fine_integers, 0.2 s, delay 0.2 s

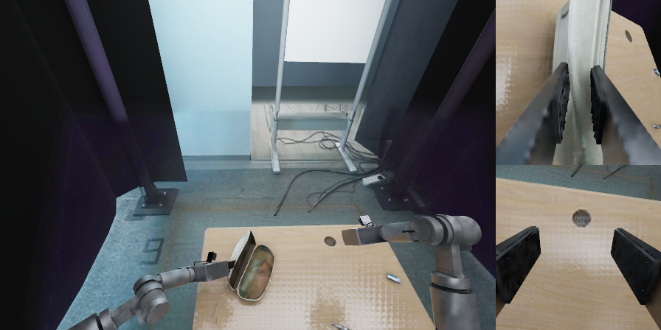R 522 -363 218, 53 7 -84, 14 -99 1, 56. L 490 50 87, 47 -70 -53, -29 -69 66, 13. Base. Camera 58 1 906, 77 -1 -63, 0 -100 0
52201,-36295,21788,-29804,-2111,-8705,5642,49015,4961,8732,22211,-896,7297,1323,0,0,0

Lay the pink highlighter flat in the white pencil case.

52221,-36301,21816,-29798,-2126,-8724,5582,49165,5332,8462,21653,-478,6852,860,-2,-9,1
